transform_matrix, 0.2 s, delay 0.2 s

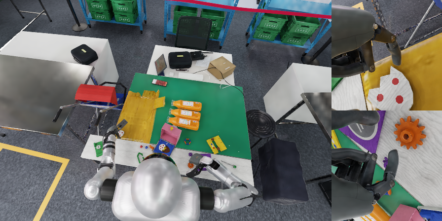R 273 -244 53, 0 2 -100, 49 87 2, 37, tips 16 98 123, 8 134 140, -4 97 79, -24 102 82, -45 98 76. L 492 395 37, 20 -25 -95, -89 -45 -7, 71, tips -6 -71 136, -7 -150 145, -11 -95 78, -31 -98 78, -52 -94 71. Camera -85 -23 1341, 54 2 -84, 8 -100 3
right matrix: -0.873 0.487 0.005 0.273 0.487 0.873 0.016 -0.244 0.003 0.016 -1.000 0.053; gripper: 0.037; thumb: 0.016 0.098 0.123; index: 0.008 0.134 0.140; middle: -0.004 0.097 0.079; ring: -0.024 0.102 0.082; little: -0.045 0.098 0.076
left matrix: 0.410 -0.890 0.200 0.492 -0.856 -0.451 -0.251 0.395 0.314 -0.068 -0.947 0.037; gripper: 0.071; thumb: -0.006 -0.071 0.136; index: -0.007 -0.150 0.145; middle: -0.011 -0.095 0.078; ring: -0.031 -0.098 0.078; little: -0.052 -0.094 0.071

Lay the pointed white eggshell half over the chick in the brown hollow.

right matrix: -0.873 0.487 0.004 0.273 0.487 0.873 0.016 -0.244 0.004 0.016 -1.000 0.053; gripper: 0.039
left matrix: 0.411 -0.890 0.198 0.496 -0.859 -0.450 -0.243 0.398 0.305 -0.070 -0.950 0.017; gripper: 0.063; thumb: -0.006 -0.075 0.135
